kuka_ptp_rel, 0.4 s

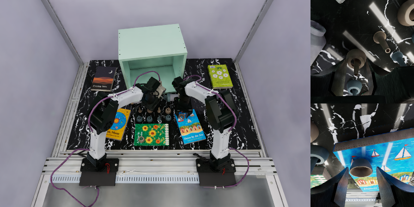R joints 25 113 78 -57 0 24, 282 -149 39, -2 0 -100, 1 -100 0, 47. L joints -38 117 83 -35 2 4, 339 44 34, 26 -24 -93, -67 -75 0, 34. Camera -170 -14 957, 51 3 -86, 1 -100 -2

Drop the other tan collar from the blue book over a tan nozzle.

R: PTP_REL {A1 -0.04, A2 -0.63, A3 0.55, A4 -1.16, A5 0.06, A6 0.43}
R: GRIP(24.1)
L: PTP_REL {A1 0.15, A2 -0.90, A3 1.65, A4 -2.65, A5 0.23, A6 0.06}
L: GRIP(48.4)
